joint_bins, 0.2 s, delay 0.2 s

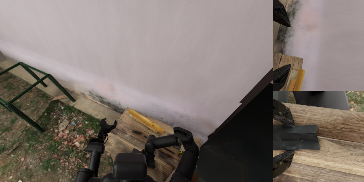R joints -91 -33 118 -122 -112 59 -43, 262 -127 6, 9 -3 -100, 96 -27 10, 67. L joints -2 10 2 -119 8 42 -5, 594 237 154, 95 -11 -28, -12 -99 -1, 95. Camera -63 -33 1232, 70 2 -71, 5 -100 2

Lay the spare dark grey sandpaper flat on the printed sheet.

128 128 129 126 126 127 124 127 128 128 128 128 128 128 128 255
